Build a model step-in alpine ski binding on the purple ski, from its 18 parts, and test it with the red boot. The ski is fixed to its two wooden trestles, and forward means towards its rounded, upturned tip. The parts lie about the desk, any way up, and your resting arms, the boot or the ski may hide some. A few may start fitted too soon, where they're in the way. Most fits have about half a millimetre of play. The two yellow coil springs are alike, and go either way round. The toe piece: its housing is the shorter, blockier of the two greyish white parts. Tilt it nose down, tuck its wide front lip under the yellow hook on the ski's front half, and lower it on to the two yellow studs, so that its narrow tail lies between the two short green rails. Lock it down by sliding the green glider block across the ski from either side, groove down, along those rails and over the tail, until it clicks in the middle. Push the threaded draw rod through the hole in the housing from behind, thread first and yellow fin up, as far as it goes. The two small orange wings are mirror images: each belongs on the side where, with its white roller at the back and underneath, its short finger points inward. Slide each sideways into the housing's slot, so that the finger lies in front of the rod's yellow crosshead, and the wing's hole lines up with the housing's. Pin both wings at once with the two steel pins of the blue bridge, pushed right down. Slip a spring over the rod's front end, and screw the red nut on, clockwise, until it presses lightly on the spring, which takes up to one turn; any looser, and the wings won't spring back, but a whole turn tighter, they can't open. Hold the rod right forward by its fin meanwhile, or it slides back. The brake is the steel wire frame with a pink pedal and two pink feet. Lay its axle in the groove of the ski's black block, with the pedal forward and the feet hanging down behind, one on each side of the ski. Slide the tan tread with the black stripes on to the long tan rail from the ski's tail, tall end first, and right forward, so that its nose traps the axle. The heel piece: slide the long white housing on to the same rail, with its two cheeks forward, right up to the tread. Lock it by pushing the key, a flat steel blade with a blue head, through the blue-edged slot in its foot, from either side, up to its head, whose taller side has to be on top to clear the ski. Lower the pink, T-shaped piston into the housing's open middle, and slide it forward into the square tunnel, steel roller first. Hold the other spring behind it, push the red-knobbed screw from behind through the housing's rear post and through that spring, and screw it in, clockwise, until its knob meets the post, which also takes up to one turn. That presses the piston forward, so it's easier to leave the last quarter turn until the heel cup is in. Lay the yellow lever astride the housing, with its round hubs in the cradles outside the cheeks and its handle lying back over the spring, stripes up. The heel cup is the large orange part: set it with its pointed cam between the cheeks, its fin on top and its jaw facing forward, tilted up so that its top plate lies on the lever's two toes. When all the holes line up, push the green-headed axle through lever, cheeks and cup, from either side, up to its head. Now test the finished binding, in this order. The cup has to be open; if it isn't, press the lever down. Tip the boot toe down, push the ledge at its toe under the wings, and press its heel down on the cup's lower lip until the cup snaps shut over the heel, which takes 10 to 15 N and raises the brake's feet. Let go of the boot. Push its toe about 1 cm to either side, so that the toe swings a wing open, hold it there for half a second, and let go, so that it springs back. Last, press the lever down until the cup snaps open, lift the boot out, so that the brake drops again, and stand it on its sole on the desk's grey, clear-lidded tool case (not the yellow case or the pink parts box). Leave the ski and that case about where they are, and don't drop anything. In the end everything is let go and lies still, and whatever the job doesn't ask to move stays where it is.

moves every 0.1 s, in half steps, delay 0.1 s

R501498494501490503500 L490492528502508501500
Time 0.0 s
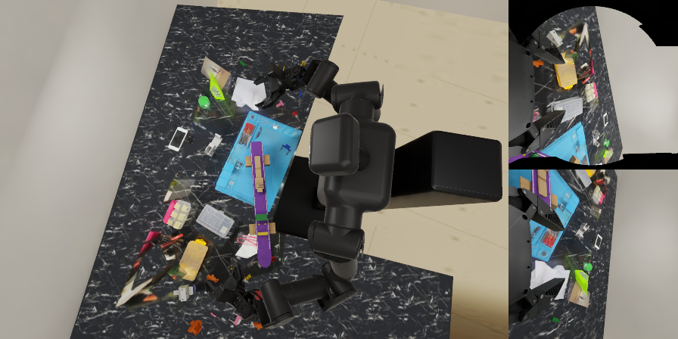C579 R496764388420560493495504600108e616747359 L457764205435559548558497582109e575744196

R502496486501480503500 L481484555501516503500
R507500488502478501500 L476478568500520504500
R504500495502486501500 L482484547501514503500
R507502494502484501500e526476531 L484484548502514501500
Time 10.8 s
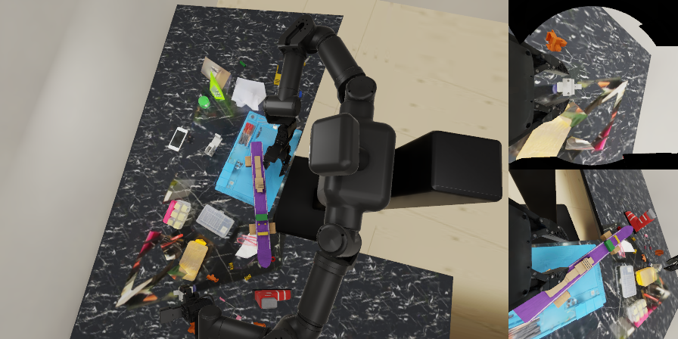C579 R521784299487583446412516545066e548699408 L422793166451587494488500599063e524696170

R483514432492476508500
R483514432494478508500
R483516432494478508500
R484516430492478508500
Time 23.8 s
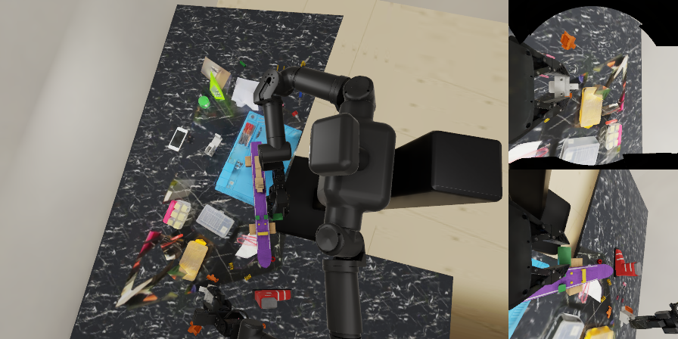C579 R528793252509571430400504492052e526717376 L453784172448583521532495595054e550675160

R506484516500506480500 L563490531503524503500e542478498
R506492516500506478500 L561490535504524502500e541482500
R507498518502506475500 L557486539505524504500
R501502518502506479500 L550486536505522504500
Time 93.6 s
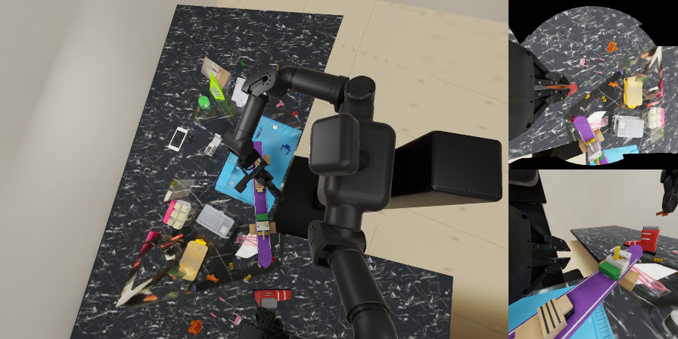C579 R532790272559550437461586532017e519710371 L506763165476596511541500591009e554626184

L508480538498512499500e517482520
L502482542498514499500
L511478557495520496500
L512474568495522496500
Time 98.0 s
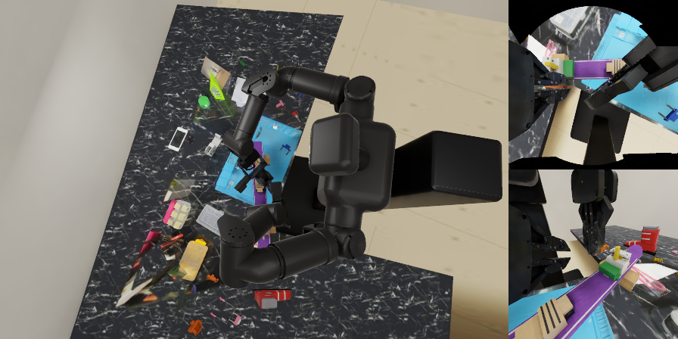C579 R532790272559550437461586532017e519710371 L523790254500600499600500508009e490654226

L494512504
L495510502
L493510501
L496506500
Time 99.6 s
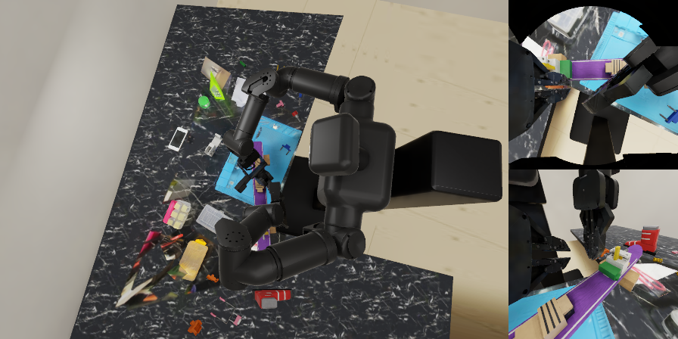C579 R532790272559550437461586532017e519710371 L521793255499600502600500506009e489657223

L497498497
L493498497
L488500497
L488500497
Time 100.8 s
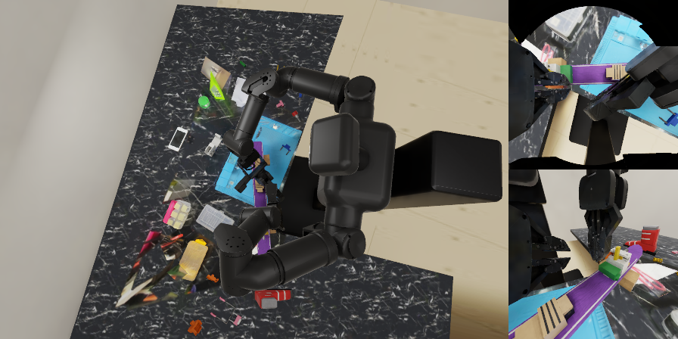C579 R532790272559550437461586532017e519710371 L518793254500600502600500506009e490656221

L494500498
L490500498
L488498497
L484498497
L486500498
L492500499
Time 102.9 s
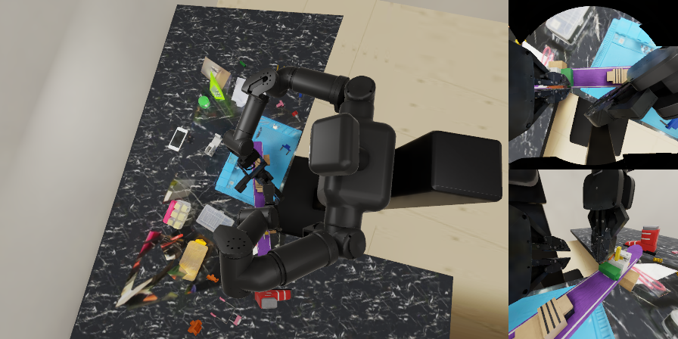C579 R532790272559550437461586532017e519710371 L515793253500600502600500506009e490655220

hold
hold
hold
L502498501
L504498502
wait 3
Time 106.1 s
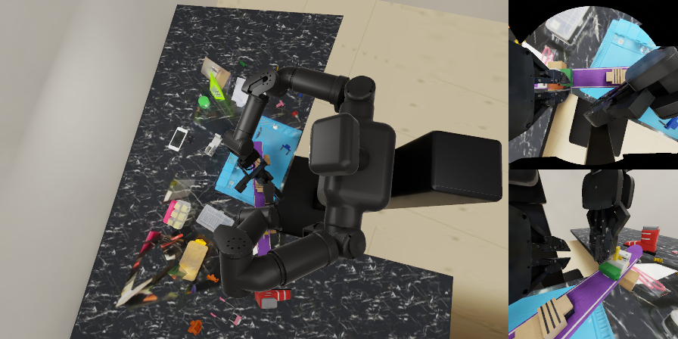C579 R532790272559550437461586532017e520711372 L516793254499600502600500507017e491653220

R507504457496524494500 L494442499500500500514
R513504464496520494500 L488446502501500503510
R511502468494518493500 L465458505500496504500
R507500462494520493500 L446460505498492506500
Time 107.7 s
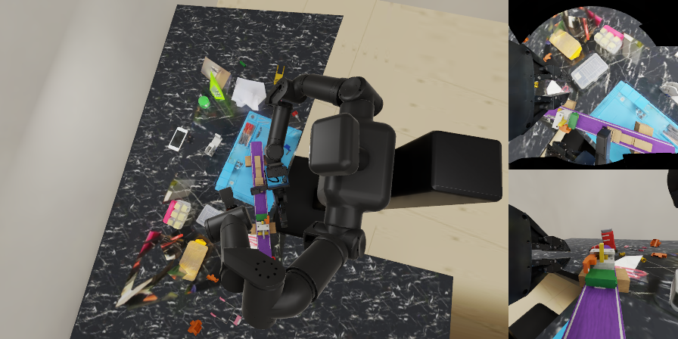C579 R535793240513535407498594535017e543736376 L475770243487599494592514537031e504636211

R514500458494522493500 L442506453497480507500e494520478
R516498457494522493500 L447512451497482507500
R514498456494522493500 L451516447495482507500
R516498457494522493500 L452518445495482507500
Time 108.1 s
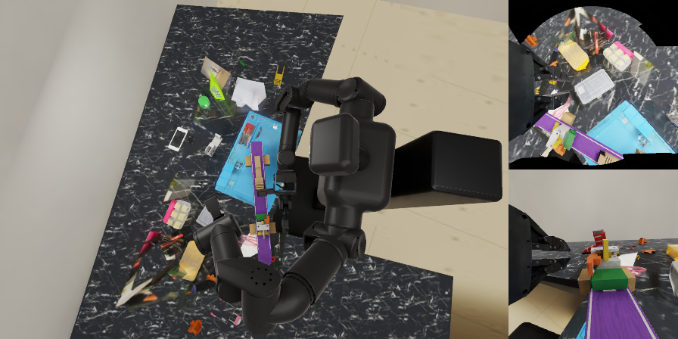C579 R536794232498532405507595531017e550742373 L464772233483598489585520548031e503640207

R512498472496512494500 L455522446497482507500
R511496489 L459526443497482507500
L461526442495482507500
L464528441495484507500
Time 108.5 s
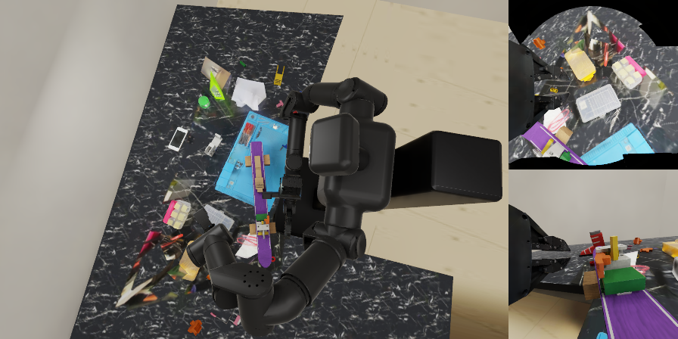C579 R538794229494530405511595529017e555746371 L455777222479597484577526558031e501645204

L469532441498484506500e492536473
L472534438498484506500e493540471
L477538440498484506500
L482540440498486506500
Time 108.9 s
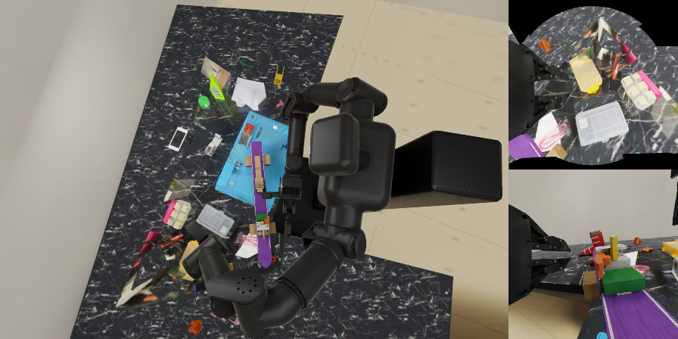C579 R538794229494530405511595529017e555746371 L449783210477595481569530565031e500651200

L487542438496486505500
L493544440496488505500
L498546443497490503500
L504544445497490501500
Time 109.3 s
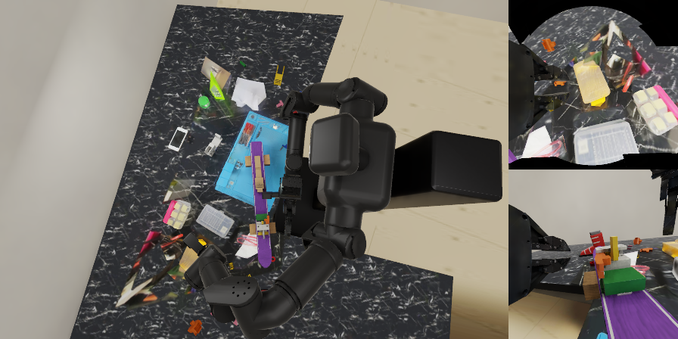C579 R538794229494530405511595529017e555746371 L447792199476594477563534570031e499658197

L502528464499494502500e504528480
L502524470499496502500e504524480
L500524474499494502500
L500522474
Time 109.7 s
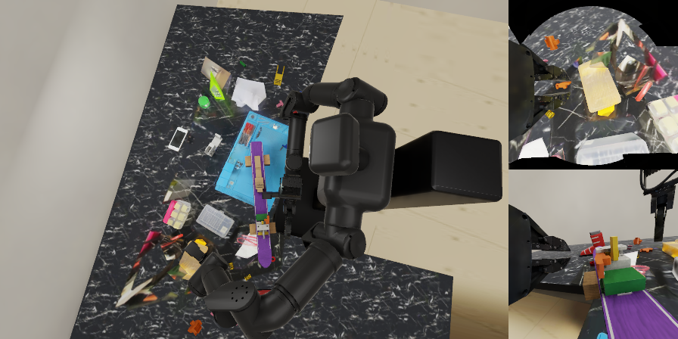C579 R538794229494530405511595529017e555746371 L448798192476594475559535573031e499663194

L500518480499496502500
L499514482
L501512483
L499510487
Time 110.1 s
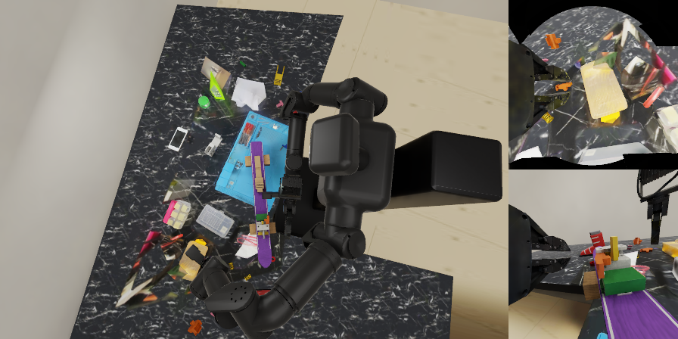C579 R538794229494530405511595529017e555746371 L448801188475594475558535573031e499666193

L500508489499498502500
L500508489
L502508490
L500508489498498499500
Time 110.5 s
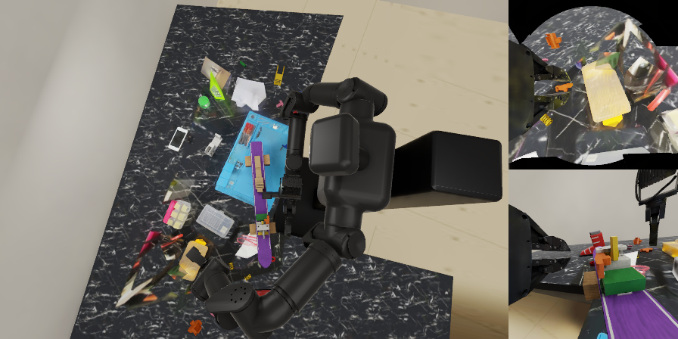C579 R538794229494530405511595529017e555746371 L448802187475593474557536574031e499667192

L499506491
hold
hold
hold
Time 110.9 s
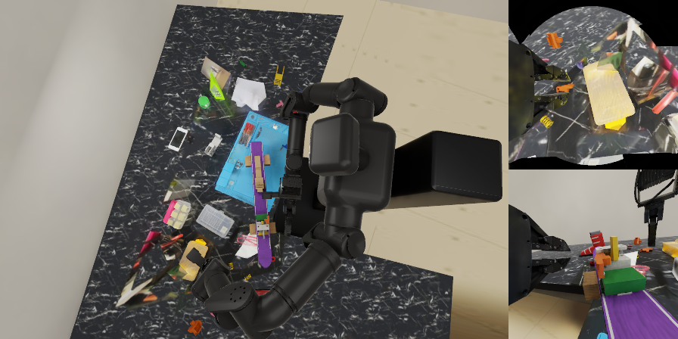C579 R538794229494530405511595529017e555746371 L448803186475593473557536574031e499668192

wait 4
L496512498
L494522498
L494522498499500502500
L494518498
L494516498
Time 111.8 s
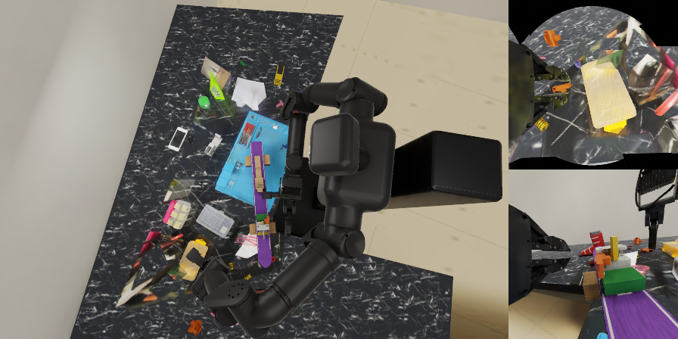C579 R538794229494530405511595529017e555746371 L447807185475593473556537574031e498671193

L498508499
L499506497
L497508497
L497510497
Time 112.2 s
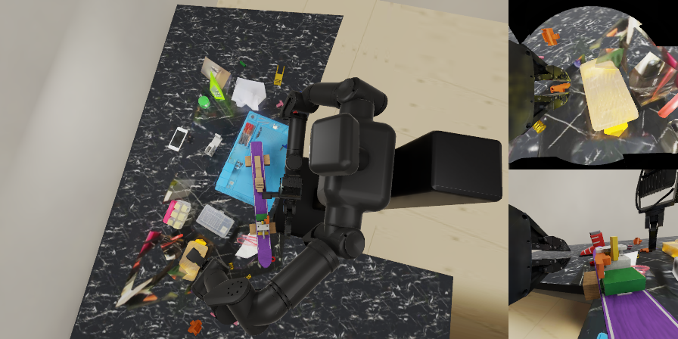C579 R538794229494530405511595529017e555746371 L446809184475593473556537574031e497673194

L496510498
L496510498
L498506499
hold
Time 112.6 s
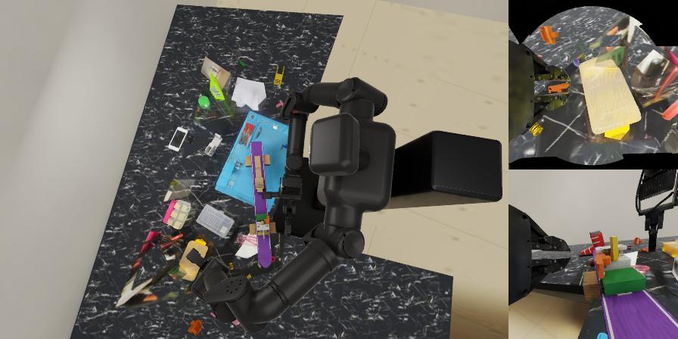C579 R538794229494530405511595529017e555746371 L446811184475593473556537574031e496674194

hold
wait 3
L498500499502500501494
L498500499502500501494
L501498498500500500488
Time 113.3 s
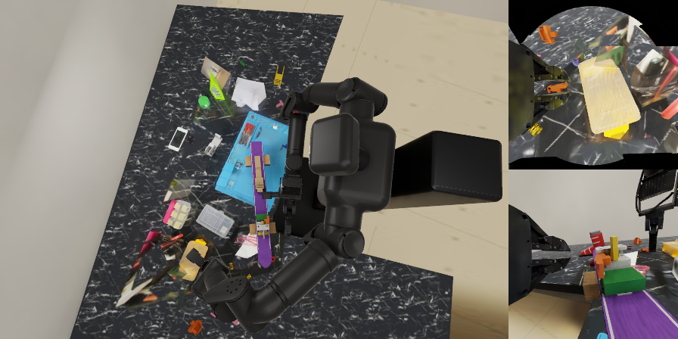C579 R538794229494530405511595529017e555746371 L446811184474593474556536574027e496674194

L501498498500500500488
L501498498500500500488
L501498498500500500490
L501500498500500500491
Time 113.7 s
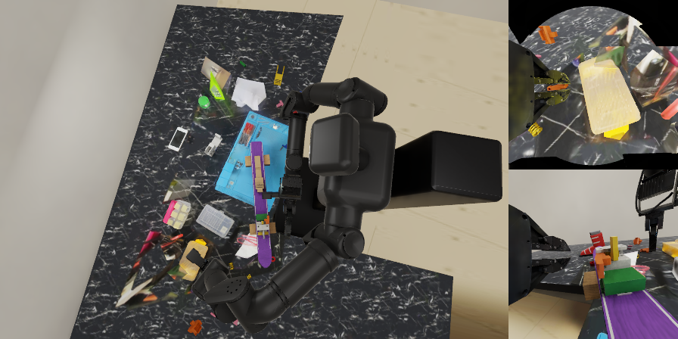C579 R538794229494530405511595529017e555746371 L445811184474593474557537574012e497674194

L503500499500500500493
L502500501500500500494
L502500501500500500495
L500500500500500500495
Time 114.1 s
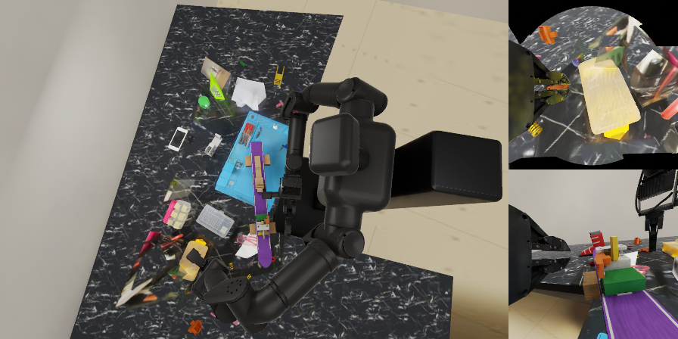C579 R538794229494530405511595529017e555746371 L446811184474593474557537574012e497674194

L500500500500500500504
hold
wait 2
L511468511502504496500
L518436523502506494500
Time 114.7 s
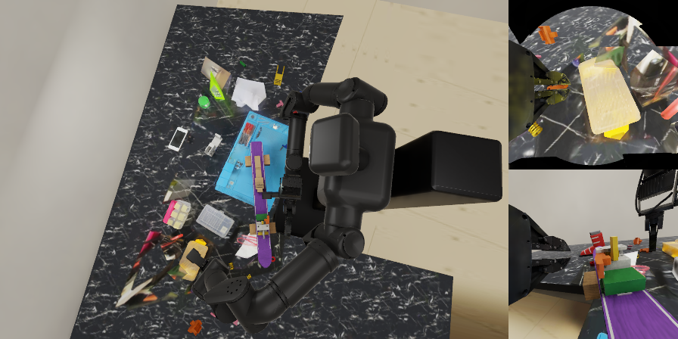C579 R538794229494530405511595529017e555746371 L447809185475593474558535573012e497672194

L523444542506512492500
L533468555507518488500
L543482557506520485500
L523488534503512493500
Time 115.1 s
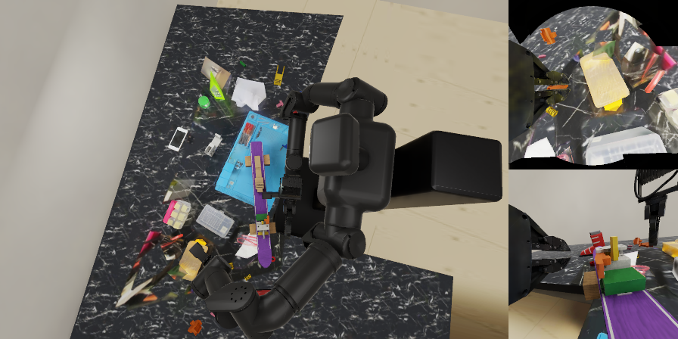C579 R538794229494530405511595529017e555746371 L454801195481596481569527567012e499664193

L523488534503510493500e507490494
L537486546505516487500e509486495
L540484565510520487500
L521488537505512493500
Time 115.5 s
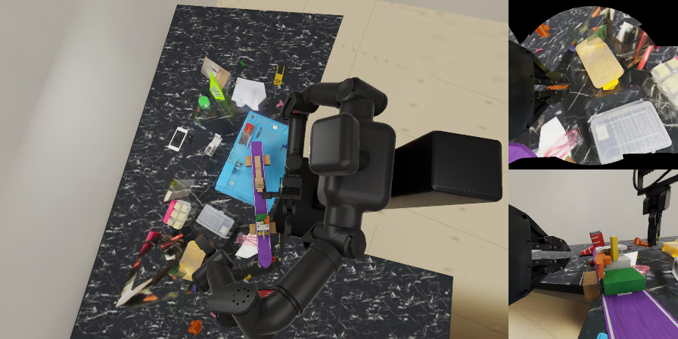C579 R538794229494530405511595529017e555746371 L460799204486598487577519561012e500661193

L524488536504512491500
L535486550505516487500
L540482560507520488500
L522488535505512493500
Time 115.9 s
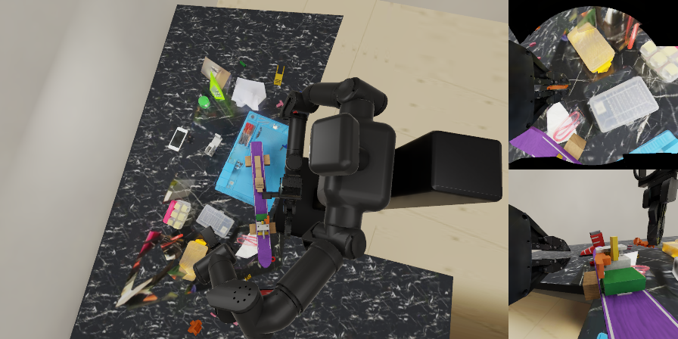C579 R538794229494530405511595529017e555746371 L467796213493599492584510553012e500658195

L524490536504510491500
L535486550505516487500
L540482560507520488500e498492510
L522490535505512493500e500498500
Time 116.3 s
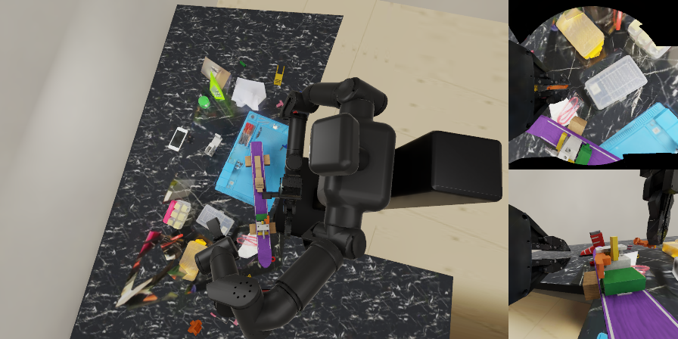C579 R538794229494530405511595529017e555746371 L474794222500600496590501544012e499656198

L523490538506512492500
L536486548505516487500
L542484559506520485500
L522490535505512493500
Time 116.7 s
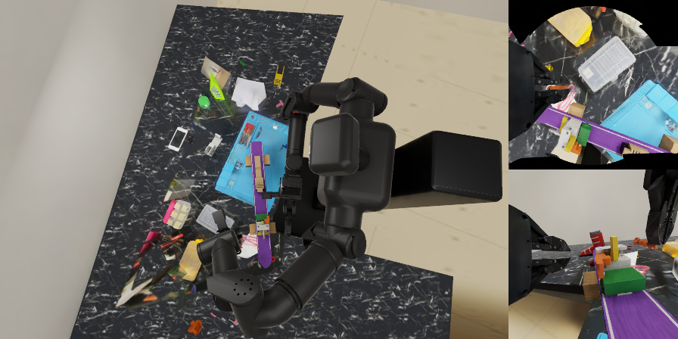C579 R538794229494530405511595529017e555746371 L480791231509600500594492534012e498654200

L524490536505512493500
L536486548505516487500
L541484561508520486500
L525492534503512493500e495504507
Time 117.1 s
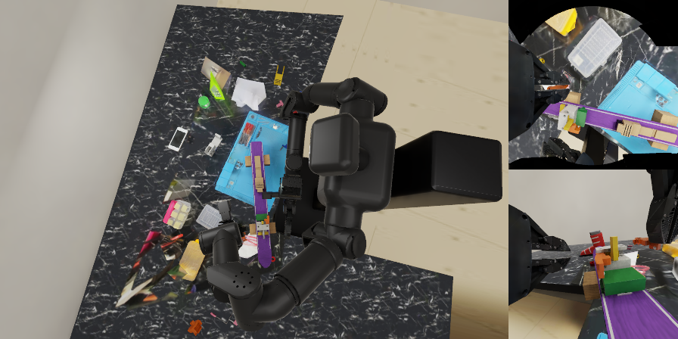C579 R538794229494530405511595529017e555746371 L486789240516599503596484524012e497653204

L526494531503512493500e493508506
L531494539507514490500
L532494542507514490500
L525496532503510493500
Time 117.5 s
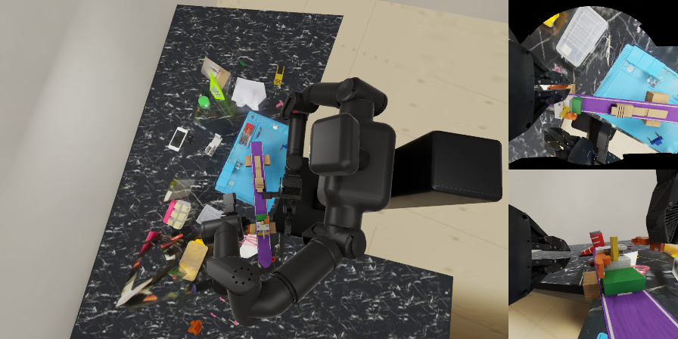C579 R538794229494530405511595529017e555746371 L492788247522597504596477515012e496653207

L521496526502508494500
L515498515502506496500
L512508507
L511514505
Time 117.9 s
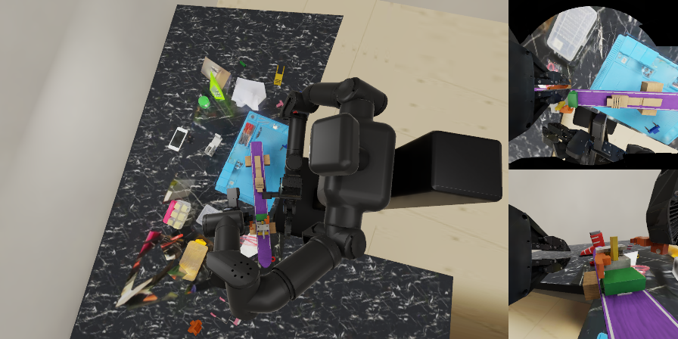C579 R538794229494530405511595529017e555746371 L494788251525597504596475511012e494654209

L512514503
L509512504501500498500
L507510503
L506510502
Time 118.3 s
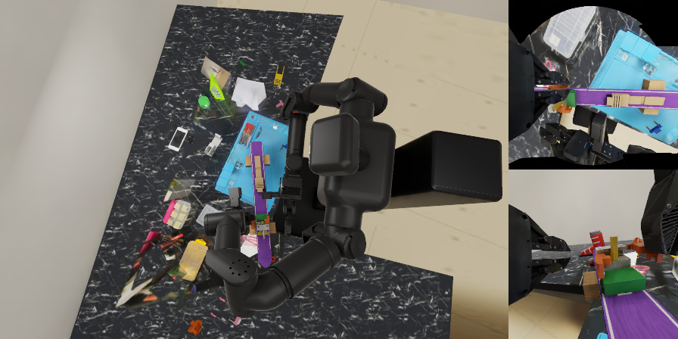C579 R538794229494530405511595529017e555746371 L496790251526597505596474510012e493655210

L504510502
L506510502501502498500
L501506503
hold
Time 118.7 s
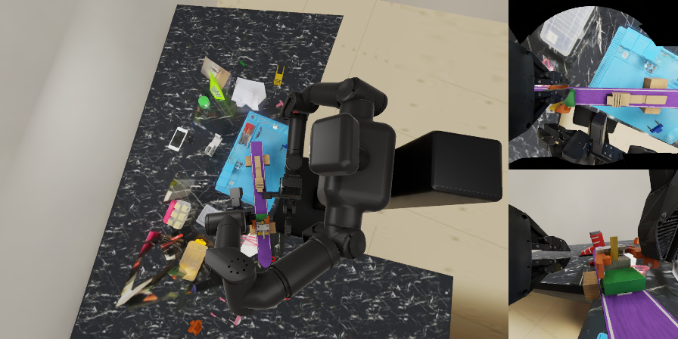C579 R538794229494530405511595529017e555746371 L497792251526596505596473509012e493657210

hold
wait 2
L499500502499502502500
L498500504
L504500502
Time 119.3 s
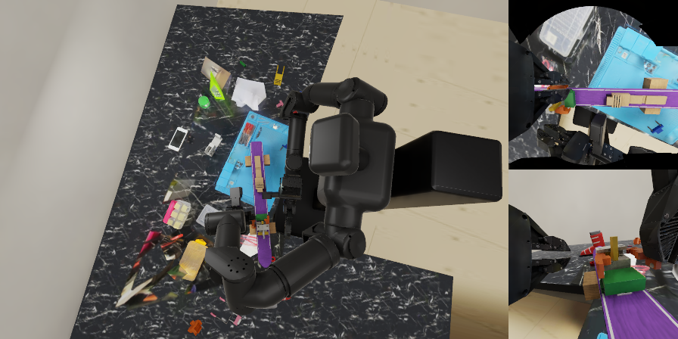C579 R538794229494530405511595529017e555746371 L496792252525597504596474509012e493657211

L507500499
L512500498
L513500499
L513500499
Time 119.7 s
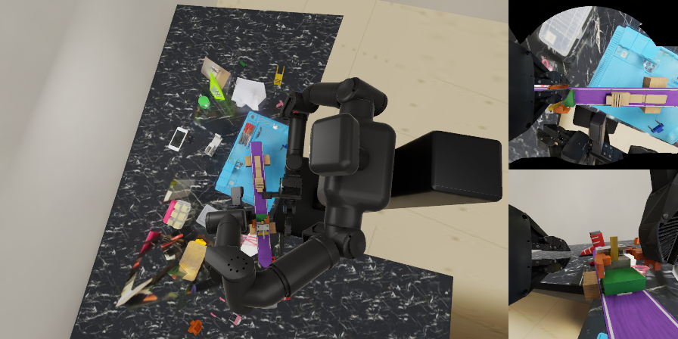C579 R538794229494530405511595529017e555746371 L498792252525597504596474508012e493657211

L512500498
L512500497
L512500497
L508500497
